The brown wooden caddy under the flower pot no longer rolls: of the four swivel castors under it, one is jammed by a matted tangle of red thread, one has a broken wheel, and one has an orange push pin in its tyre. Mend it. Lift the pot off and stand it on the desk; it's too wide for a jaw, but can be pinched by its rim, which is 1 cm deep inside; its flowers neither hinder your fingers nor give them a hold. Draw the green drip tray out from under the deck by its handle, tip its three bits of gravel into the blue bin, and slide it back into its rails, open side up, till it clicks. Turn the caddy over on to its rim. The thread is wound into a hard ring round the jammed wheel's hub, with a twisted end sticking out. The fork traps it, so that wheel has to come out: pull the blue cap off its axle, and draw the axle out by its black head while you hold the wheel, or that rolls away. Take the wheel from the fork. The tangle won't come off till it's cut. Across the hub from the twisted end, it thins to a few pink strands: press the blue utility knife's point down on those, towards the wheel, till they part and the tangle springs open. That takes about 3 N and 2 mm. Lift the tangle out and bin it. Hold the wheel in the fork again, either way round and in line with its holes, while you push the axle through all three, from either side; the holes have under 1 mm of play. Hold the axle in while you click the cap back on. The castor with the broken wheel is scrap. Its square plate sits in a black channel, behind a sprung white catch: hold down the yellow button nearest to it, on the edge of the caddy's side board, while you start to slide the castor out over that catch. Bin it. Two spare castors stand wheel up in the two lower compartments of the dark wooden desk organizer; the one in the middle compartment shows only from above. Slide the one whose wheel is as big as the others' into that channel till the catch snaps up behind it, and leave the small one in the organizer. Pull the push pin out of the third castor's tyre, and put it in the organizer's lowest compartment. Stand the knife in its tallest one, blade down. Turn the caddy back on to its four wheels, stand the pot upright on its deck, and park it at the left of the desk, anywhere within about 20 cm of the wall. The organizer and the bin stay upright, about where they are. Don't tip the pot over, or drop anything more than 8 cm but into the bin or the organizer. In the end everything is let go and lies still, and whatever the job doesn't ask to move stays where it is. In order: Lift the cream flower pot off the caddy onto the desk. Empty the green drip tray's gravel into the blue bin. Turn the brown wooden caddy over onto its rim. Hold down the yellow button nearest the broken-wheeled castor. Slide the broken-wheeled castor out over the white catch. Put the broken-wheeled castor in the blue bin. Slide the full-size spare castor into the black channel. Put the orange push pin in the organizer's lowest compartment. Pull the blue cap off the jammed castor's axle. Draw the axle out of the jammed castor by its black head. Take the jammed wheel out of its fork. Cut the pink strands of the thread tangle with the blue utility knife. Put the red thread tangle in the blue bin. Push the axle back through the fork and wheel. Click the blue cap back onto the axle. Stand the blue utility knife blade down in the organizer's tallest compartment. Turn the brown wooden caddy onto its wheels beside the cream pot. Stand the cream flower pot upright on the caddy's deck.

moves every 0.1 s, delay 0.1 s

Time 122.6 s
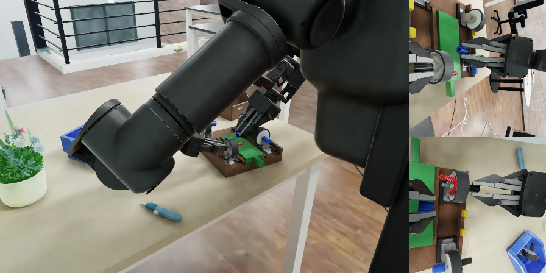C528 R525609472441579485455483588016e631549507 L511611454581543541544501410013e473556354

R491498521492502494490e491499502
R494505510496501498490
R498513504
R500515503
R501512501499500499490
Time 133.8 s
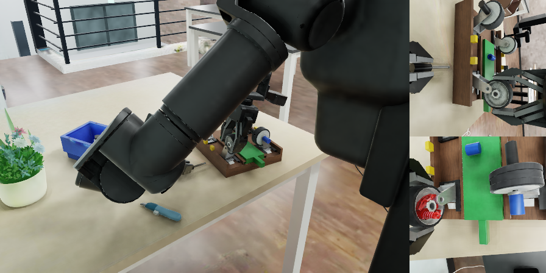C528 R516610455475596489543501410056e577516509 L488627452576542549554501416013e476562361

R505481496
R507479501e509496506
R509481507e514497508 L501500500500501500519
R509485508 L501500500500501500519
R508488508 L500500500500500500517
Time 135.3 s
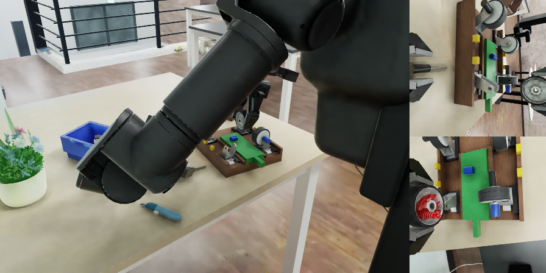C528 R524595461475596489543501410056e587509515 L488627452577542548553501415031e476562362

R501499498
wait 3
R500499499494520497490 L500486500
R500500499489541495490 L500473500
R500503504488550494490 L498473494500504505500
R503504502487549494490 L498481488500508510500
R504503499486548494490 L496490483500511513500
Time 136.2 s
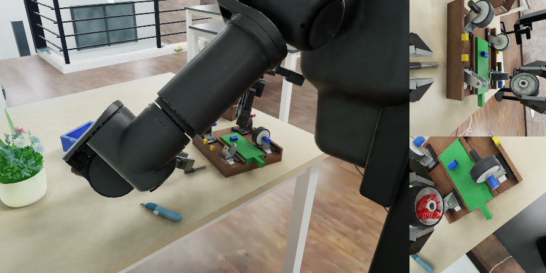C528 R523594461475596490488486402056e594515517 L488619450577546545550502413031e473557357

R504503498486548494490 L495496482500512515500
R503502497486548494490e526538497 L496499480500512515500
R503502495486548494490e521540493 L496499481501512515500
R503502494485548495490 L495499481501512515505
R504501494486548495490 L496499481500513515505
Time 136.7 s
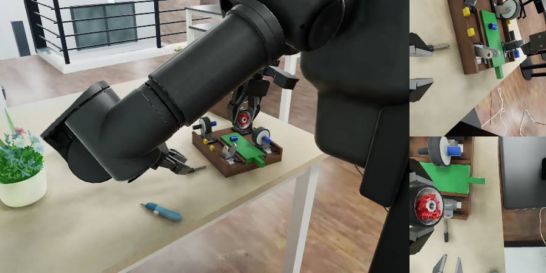C528 R523595461475596490415473454056e606531516 L486618440570565529528512405032e469549352

R504501494486548494490 L496498480500513516505
R502500492485548495490 L496498480500512515500
R501500493486548495490 L495499480500512515500
R500500493486548495490 L496500481500513515500
R499499495487527499490 L497499481501513515500
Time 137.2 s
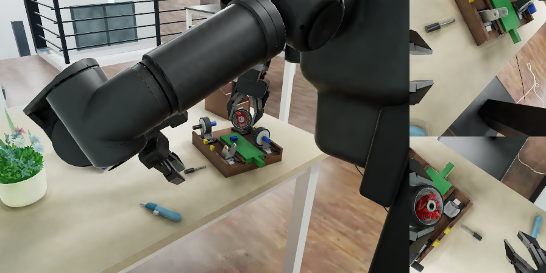C528 R524594462475596491411481542056e603547508 L483619429554583514502516401037e466540347

R501503497486510502490e526535479 L496498481501512515500
R501501508486501505490e545531481 L496499479500512515500
R502501511484499506490 L497500479500512515500
R502500513483500507490 L497500479500513515500
R501499514484500508490 L497500479500513515500
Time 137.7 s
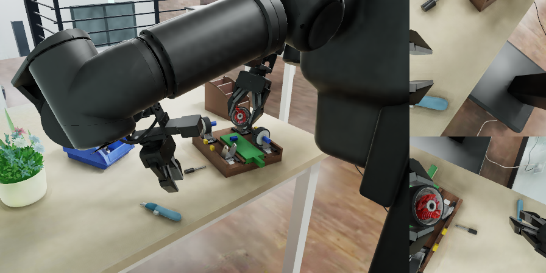C528 R524593463466588467418489556056e617563497 L481618418528596504473512405037e465530341

R501500515484500507490 L497499479500512514500
R502500515484500507490 L498499479499512514500
R501500515484500507490 L498500479499512515500
R501501515485500506490 L499500480500512514500
R501502511490501504490 L500500487500507508500
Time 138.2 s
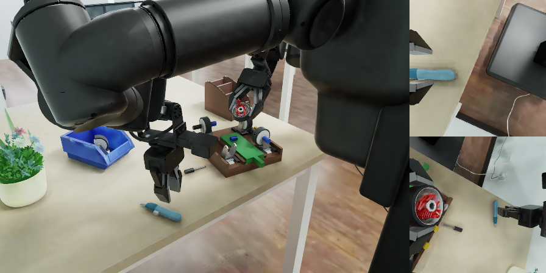C528 R524592467458572445417494555056e629568490 L478618408504600500452502412037e465522337

R501501510490501504490 L501500495500502502500
R501499509486499506490
R500501509491500504490
R500502508492500503490
R500499506490498505490
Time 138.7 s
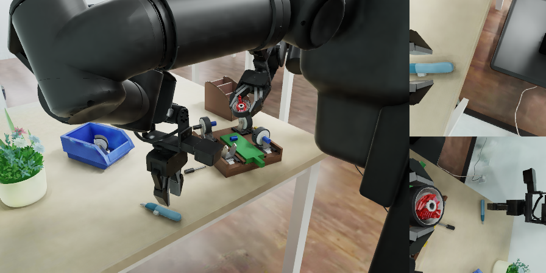C528 R524591472453557432416497555056e632569487 L478618406500600500449500414037e465519336

R500501509489499504490
R500501505494500502490
R500501504494500502490
R500499504492499504490
R500501507491500504490
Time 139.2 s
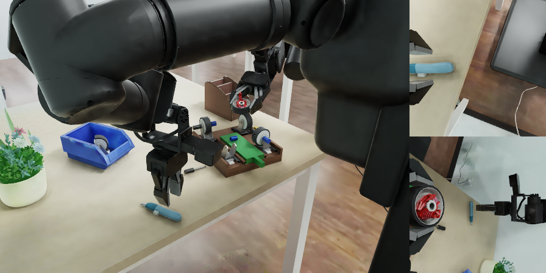C528 R525591474452544424415499553056e631571485 L479618406500600500449500414037e465519336

R500500506492500503490
R500501503496500501490
hold
hold
hold
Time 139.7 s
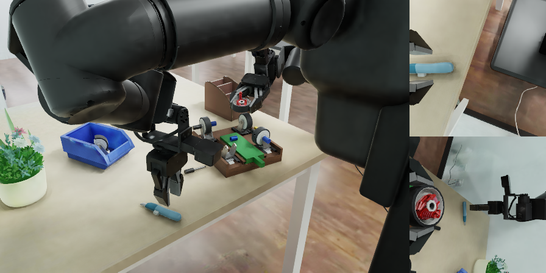C528 R525591476451536421415500553056e630572484 L478618406500600500449500414037e465519336

L500510500
L499518499
L501520499
L501512499
L501509500
L501510500
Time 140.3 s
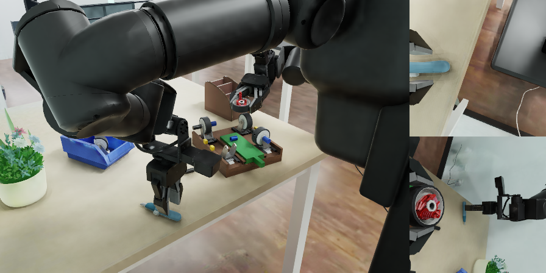C528 R525591476451536421415500553056e630572484 L478625406500600500449500414037e465524337

L502510500
L502508499
L501507500
L501507500
L501507500
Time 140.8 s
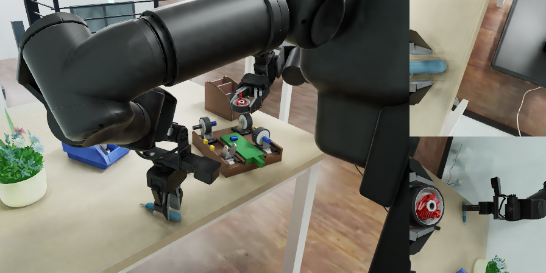C528 R525591476451536421415500553056e630572484 L478629406500600500449500414037e466526338

L501507499
L502504500
L502501500
L501500500500500500463
L501500500500500500463
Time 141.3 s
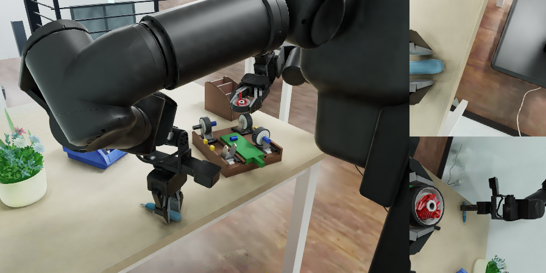C528 R525591476451536421415500553056e630572484 L478631406500600500449500414031e466528338

L501500500500500500475
L501500500500500500481
L501500500500500500481
L501500500500500500481
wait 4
L501486499
L500472500
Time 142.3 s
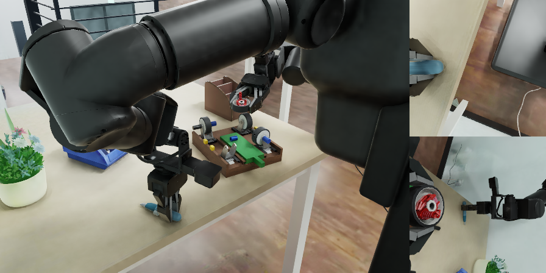C528 R525591476451536421415500553056e630572484 L478630406500600500449500414020e466527338

L501462506499500495490
L504459512499499490490
L504461517499498486490
L504464518498497484490
L505466520499497483490
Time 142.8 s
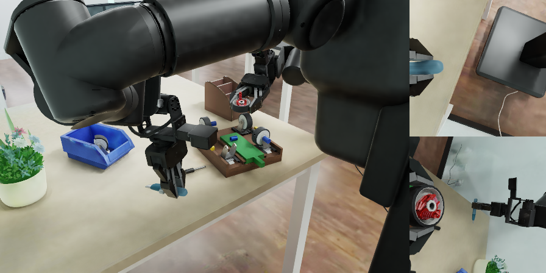C528 R525591476451536421415500553056e630572484 L483613408518598496452505413020e464522338

L506466520499497483490
L506466520498497483490
L507465520499497483490
L508465519499497483490
L508466518498497483490
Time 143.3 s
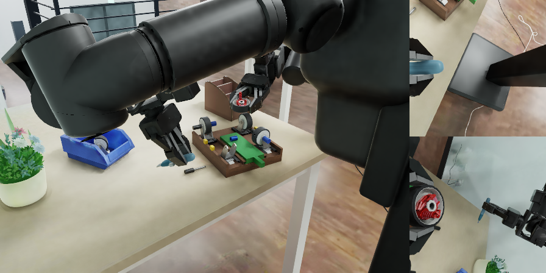C528 R525591476451536421415500553056e630572484 L488596416549587493460515410020e463528343

L508466518498497482490
L508466518499497482490
L509467519499497482490
L511467520498497482490
L514470523497497483490
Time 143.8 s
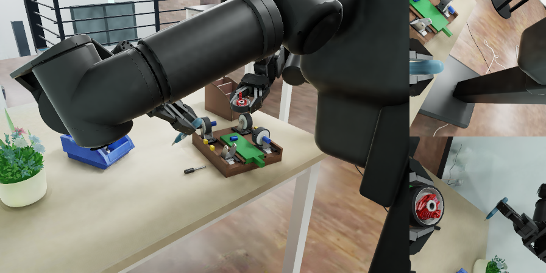C528 R525591476451536421415500553056e630572484 L493579424575565492471522407020e462535349

L516472526498497483490
L518477528498498484490
L519482528498498486490e498510523
L516486524499498489490e497505519
L515488524499499490490
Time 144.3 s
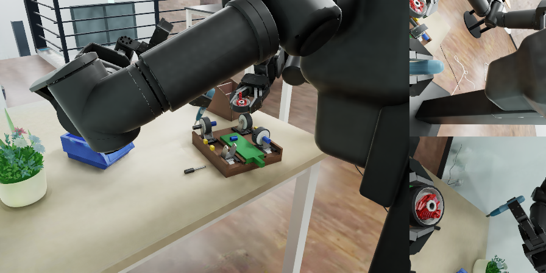C528 R525591476451536421415500553056e630572484 L502567436591541493482525405020e462542359

L518488528499499489490
L521489530499498488490
L520489530499498489490
L520490530499498489490
L520489531499498489490
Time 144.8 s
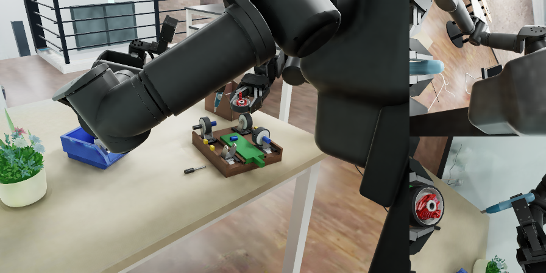C528 R525591476451536421415500553056e630572484 L512562450597523495490524404020e464548369

L512493519499499493490e501503518
L513492520499499493490e502503518
L514492524499499492490
L517492524499500491490
L513493520499499493490
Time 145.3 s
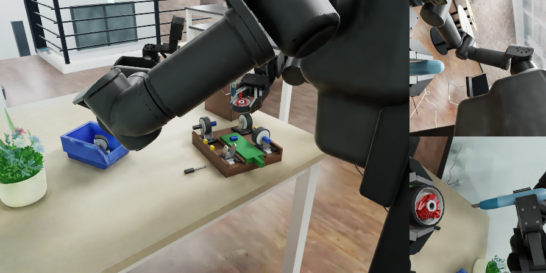C528 R525591476451536421415500553056e630572484 L521559463600506497496523403020e467553380

L507495512500499496490
L504501509500499497490
L504505509500499497490
L505506508500500497490
L504505506
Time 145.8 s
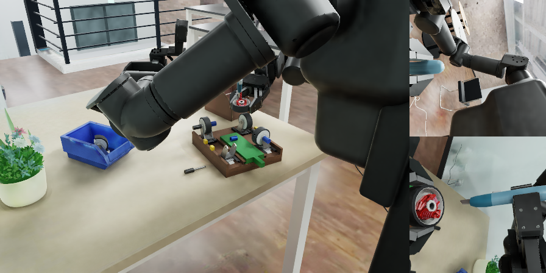C528 R525591476451536421415500553056e630572484 L524559467600500498498522403020e470556385

L503504505500499498490
L503504505
L503504505e500498506
L503503505500500498490e499498507
L501502504
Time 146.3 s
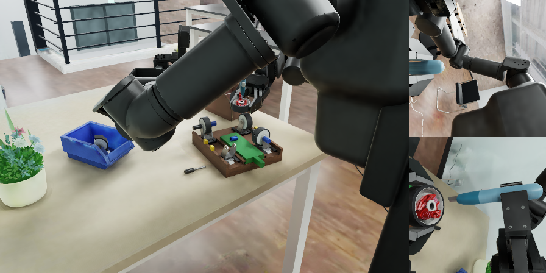C528 R525591476451536421415500553056e630572484 L526562470600498499499522402020e471558387

L501501503
L500499502
L499498501
L499498501
L499498501
L499498501
L499498501
L499498501
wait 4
L500503501499498500490
L501506501498497501490
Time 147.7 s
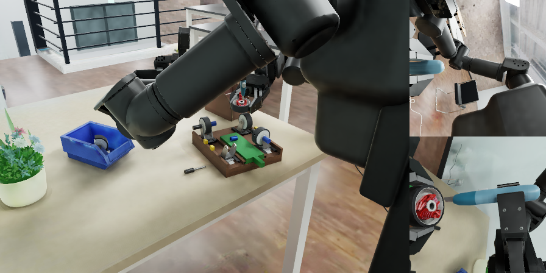C528 R525591476451536421415500553056e630572484 L526562471600497499500522402020e471557388

L501508500497496502490
L502509500496496502490
L501508499497498501490
L501506498
L501505499
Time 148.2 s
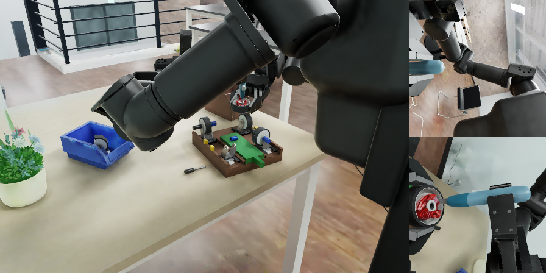C528 R525591476451536421415500553056e630572484 L526565471600499504505518402020e471557386

L501506499
L501506499
L501507499
L501506500
L502507500
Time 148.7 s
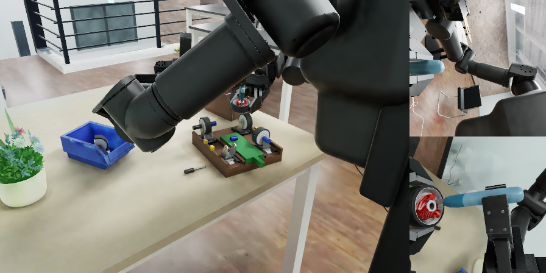C528 R525591476451536421415500553056e630572484 L526566471600499504505518402020e471558386

L502507499
L501508499
L501507499
L501507499
R499498499 L501503499
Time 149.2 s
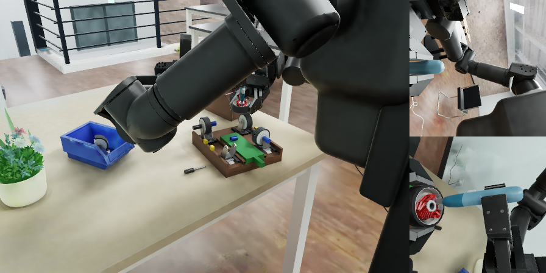C528 R525591476451536421415501553056e630572484 L526567472600498504504519402020e472558387

R499498499 L501499498
L501495498
L500493498
L499491499
L499490499
L499489500
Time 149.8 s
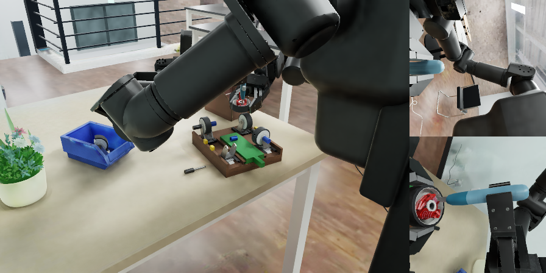C528 R524590476451536421415500553056e629572484 L526564471600499504504518402020e470557385

L499490500
L499494500
L499498500
hold
hold
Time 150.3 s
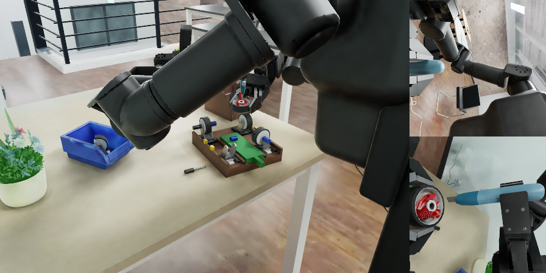C528 R524591476451536421415500553056e629572484 L526561471600499504504518402020e469556385

L500502500
L500505500
L500507500
L501508499499500501490
L502508499
L502509500
L501508500
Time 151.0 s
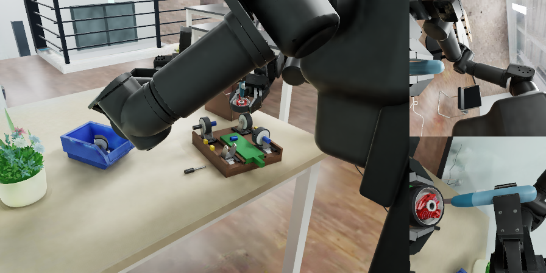C528 R524591476451536421415500553056e629572484 L526563471600500505505518402020e470556385

L502507499
L502507499
L502508499
L502509499
L502509499
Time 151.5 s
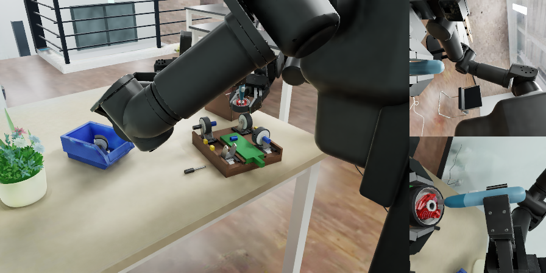C528 R524591476451536421415500553056e629572484 L526566471600500505505518402020e471557386

L502509499
L502510499
L502509499
R500498499 L502508499
R500498499 L502508499
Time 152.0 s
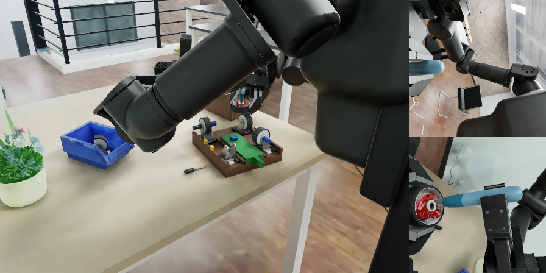C528 R525591476451537421415501553056e629572484 L526567472600499505505519402020e471558386

R500498499 L500500500500500500490
R500498499
R500498499
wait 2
L501502499
L501503498
L501504498
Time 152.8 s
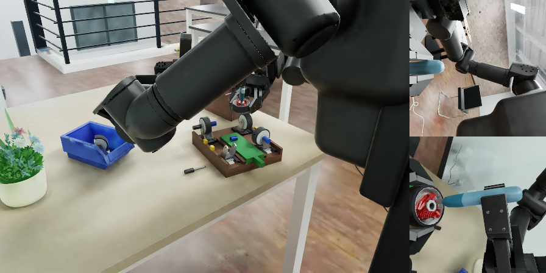C528 R525591476451536421415500553056e630572484 L526567471600499504505519402020e472558386

L502506498
L502508498
L502509499
L502508499
L502507499
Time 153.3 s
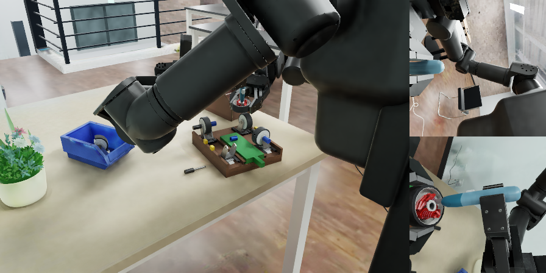C528 R525591476451536421415500553056e630572484 L526567471600498505505520402020e472558386

L502507499
L501507499
L501507499
L502507499
L502507499
L501507499
L501499497500501500490
L500491496501501499490
L500484495503501499490
R501503501 L498481496504501499490
R501503501 L499487498
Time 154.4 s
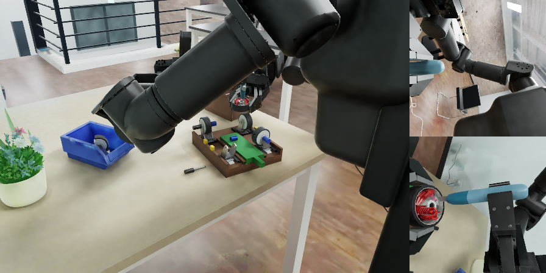C528 R524590476451535420415500552056e629572484 L526563470600497503504522403020e471558385

R501503501 L500496499
R501503501
R501503501
R501503501
R501503501
R501502501
hold
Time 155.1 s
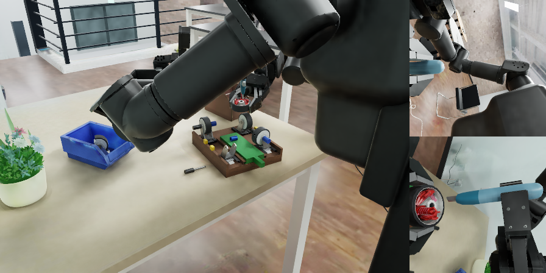C528 R524590476451536421415500553056e629572484 L526561470600497503504524403020e470556384

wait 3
L492500493498498504490
L485499487496497509490
L477499480495495514490
L475498476495494517490
L483498484497496511490
L490503485497497511490
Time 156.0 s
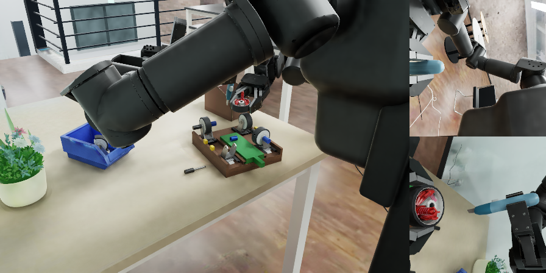C528 R525591476451536421415500553056e630572484 L517562461598516510507517402020e463547372

L491511481494495514490
L491516478493494517490
L496520478493495518490
L499521478493495518490
L498521478493494517490
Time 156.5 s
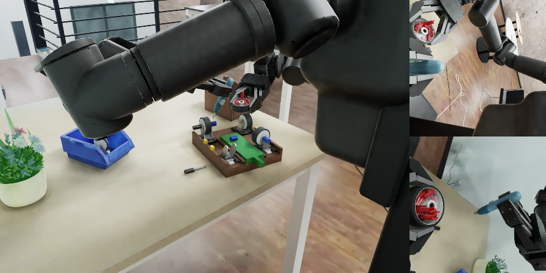C528 R525591476451536421415500553056e630572484 L513570452589543516513509401020e460536359

L499521478494495517490
L499521478493495517490
L499521478493494517490
L498521478493494517490
L499520478493495517490
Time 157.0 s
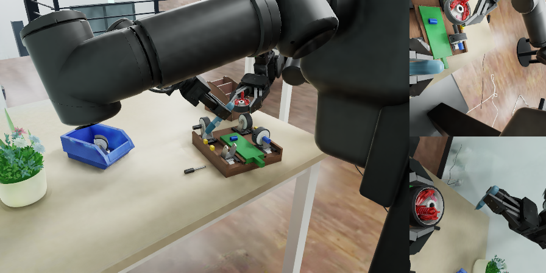C528 R525591476451536421415500553056e630572484 L512582440566573517524501403020e460527349

L499520478493495517490
L500520478494495517490
L500521478494495517490
L501525480493495517490
L502529483493495516490
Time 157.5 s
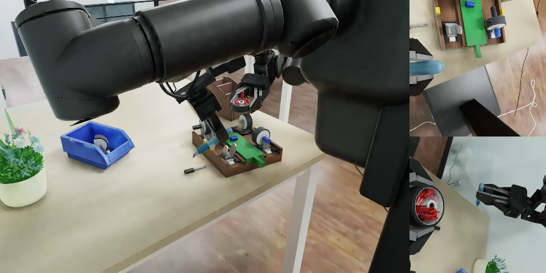C528 R525591476451536421415500553056e630572484 L509594430536592513535499406020e461527348

L505533487493495514490
L506536490493496512490e504539527
L507529492494498508490e505532523
L507531493494497508490
L503535497495496511490
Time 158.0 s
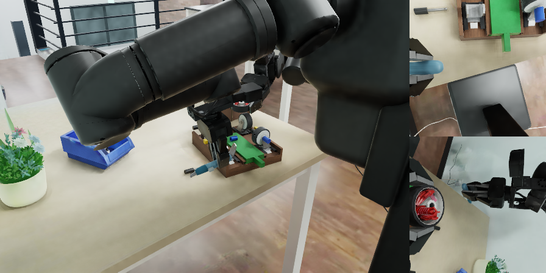C528 R525591476451536421415500553056e630572484 L508610427514599506543500410020e462540359

L504535497495497510490
L502522497496499506490
L501517499498500503490
L499517500499499502490
L500519498498499502490
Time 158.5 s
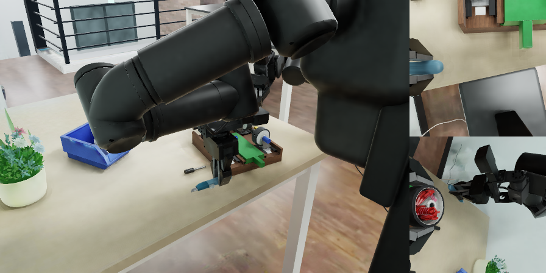C528 R525591476451536421415500553056e630572484 L509622426503600502546500411020e464548369

L501516499
L501512499e507511497
L501510499500500501490e507510496
L501509498
L501508499499499501490
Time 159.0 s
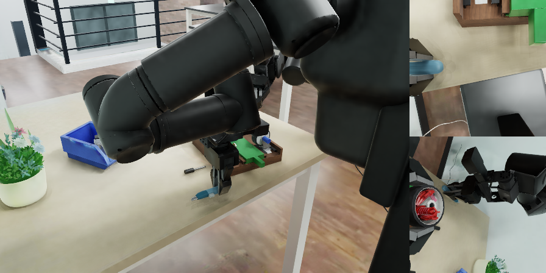C528 R525591476451536421415500553056e630572484 L509627426501600501547500412020e466552369

L501507500
L501507500
L500506499
L500504500500500500515
L500501500500500501515e504505498
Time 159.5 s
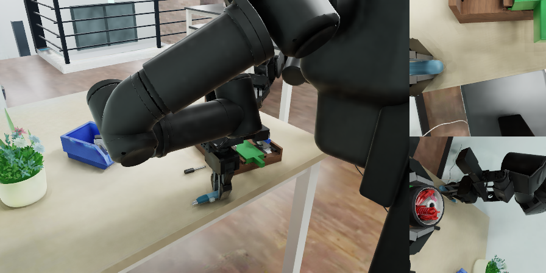C528 R525591476451536421415500553056e630572484 L509630426500600500547500412020e468554369

L500500500500500500513e504504498
L502502499
hold
hold
hold
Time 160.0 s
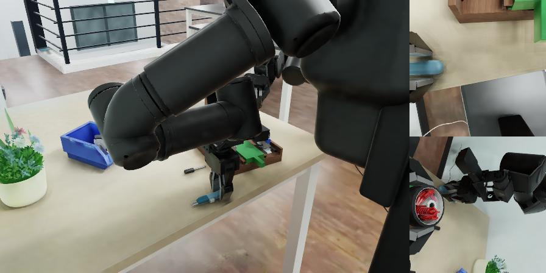C528 R525591476451536421415500553056e630572484 L509630426500600500547500412033e468554368

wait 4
L500485500
L500471500
L500460509503498498500
L500458514506496495500
L500462523510492492500
L500467526512489490500
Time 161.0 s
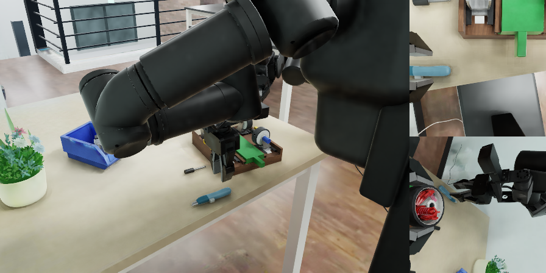C528 R525591476451536421415500553056e630572484 L510615429505600505551502414033e466551369

L501470527513489488500e517518472
L501470527513489488500e521521474
L501471526512488488500
L502471526512488487500
L501470527513488488495
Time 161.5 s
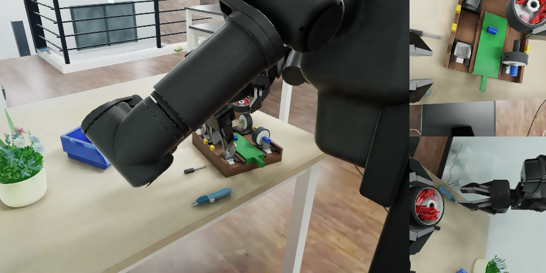C528 R525591476451536421415500553056e630572484 L511600443522593529567507426033e474558359

L500470527513488488495
L501470527512489488500
L500470527512489488500
L501470527512489488500e535527512
L501470526513489487500e537527515
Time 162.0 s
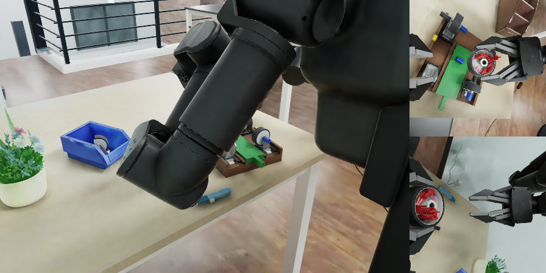C528 R525591476451536421415500553056e630572484 L511585457532578553582506442029e486570360

L508475528511490488500
L511477529509491491500
L516486524505496495500
L517494517e510506523
L515498512e508504518
